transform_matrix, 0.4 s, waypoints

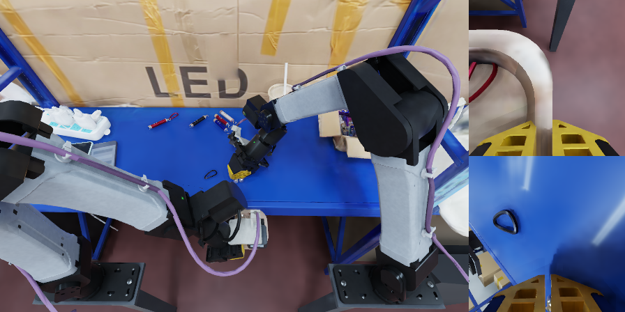R 271 8 11, -31 62 -72, 26 -68 -69, 0. L 79 -11 -16, -5 -51 -86, -100 2 4, 5. Camera -89 -7 542, 63 2 -78, 1 -100 -2
right matrix: 0.916 0.259 -0.306 0.271 0.398 -0.676 0.621 0.008 -0.046 -0.690 -0.722 0.011; gripper: 0.000
left matrix: 0.009 -0.999 -0.046 0.079 -0.860 0.016 -0.510 -0.011 0.511 0.044 -0.859 -0.016; gripper: 0.005

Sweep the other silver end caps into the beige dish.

right matrix: 0.917 0.292 -0.271 0.238 0.399 -0.689 0.606 0.004 -0.010 -0.664 -0.748 0.014
left matrix: -0.005 -1.000 -0.015 0.082 -0.881 0.012 -0.473 -0.007 0.473 0.011 -0.881 -0.027; gripper: 0.000
